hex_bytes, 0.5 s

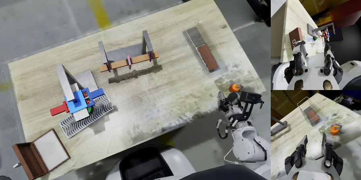R 380 823 207, -8 39 92, 94 33 -5, 50. L -430 707 -109, 22 19 96, 42 -90 8, 62. Camera 908, 0 96 26, 100 0 0

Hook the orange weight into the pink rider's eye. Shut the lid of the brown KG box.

7DD9E47B467A8E66508AB8125BA7676CB96C50C88D
